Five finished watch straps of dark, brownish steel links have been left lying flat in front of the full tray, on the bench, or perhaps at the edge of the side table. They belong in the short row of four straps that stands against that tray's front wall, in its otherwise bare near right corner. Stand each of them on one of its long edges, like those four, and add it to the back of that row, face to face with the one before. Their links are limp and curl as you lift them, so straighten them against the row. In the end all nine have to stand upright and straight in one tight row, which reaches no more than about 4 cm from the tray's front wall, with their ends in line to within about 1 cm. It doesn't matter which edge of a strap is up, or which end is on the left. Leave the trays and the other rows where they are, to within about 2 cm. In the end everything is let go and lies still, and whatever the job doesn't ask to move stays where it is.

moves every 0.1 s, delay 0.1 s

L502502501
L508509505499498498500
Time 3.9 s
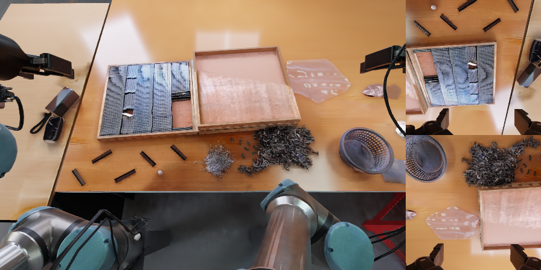C566 R599594330500588547400500501087 L414595329500588547400499500088

L517519510497496496500
L528532517495493494500
L540547522492490492500
L552561524490488490500
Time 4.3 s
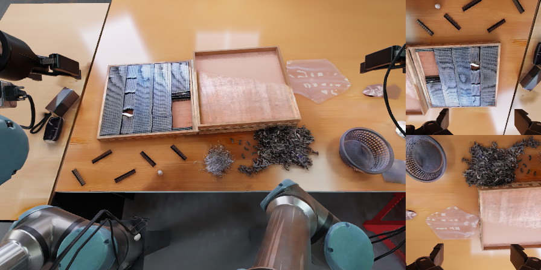C566 R599594330500588547400500501087 L418599331501589545400502497088

L562574523488485489500
L570585520486482488500
L576594514484480488500
L579602506483478489500
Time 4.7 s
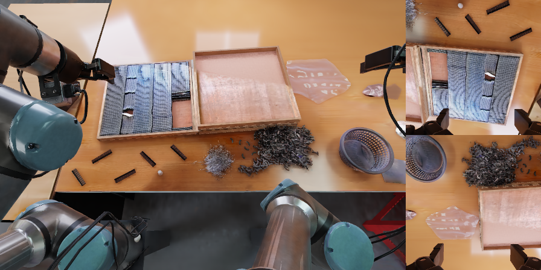C566 R599594330500588547400500501087 L431615337504593537402510485088

L562580501487482492500
L561583494486481493500
L560585486486480495500
L561593478484478496500
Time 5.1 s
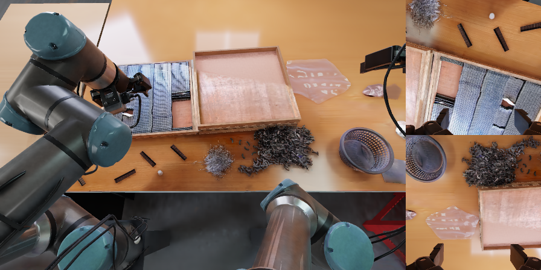C566 R599594330500588547400500501087 L448637338506596526407515467088

L561598470484476497500
L556597463484476499500
L549592458485476501500
L541584456486478502500
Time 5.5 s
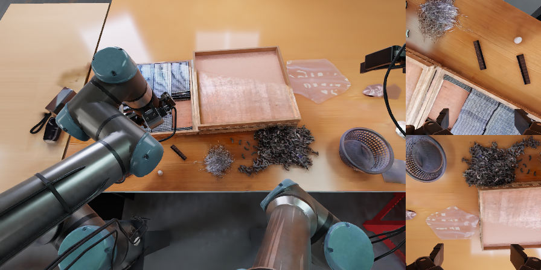C566 R599594330500588547400500501087 L462660332505599514415512449088

L532575457488480503500
L525563461490482503500
L518550467492485503500
L512536475494489502500
